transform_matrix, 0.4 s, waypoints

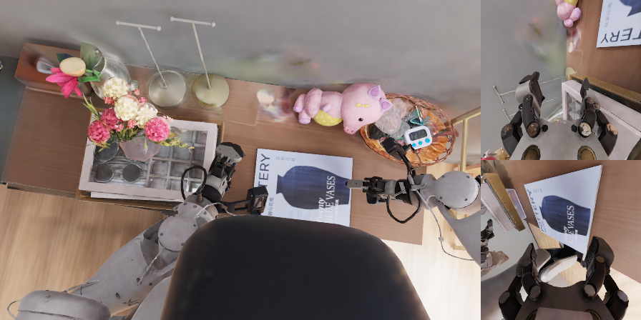R 327 -256 100, 3 68 -73, -5 -73 -68, 96. L 336 72 205, 81 -29 -50, -52 0 -85, 73. Camera 185 30 1061, 18 3 -98, 15 -99 0
right matrix: 0.998 -0.046 0.029 0.327 -0.054 -0.730 0.681 -0.256 -0.010 -0.682 -0.731 0.100; gripper: 0.096
left matrix: -0.251 -0.525 0.813 0.336 -0.956 0.004 -0.293 0.072 0.150 -0.851 -0.503 0.205; gripper: 0.073

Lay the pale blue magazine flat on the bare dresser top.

right matrix: 0.998 -0.043 0.037 0.331 -0.057 -0.726 0.685 -0.256 -0.002 -0.686 -0.727 0.103
left matrix: -0.251 -0.525 0.813 0.336 -0.956 0.004 -0.293 0.072 0.151 -0.851 -0.503 0.205
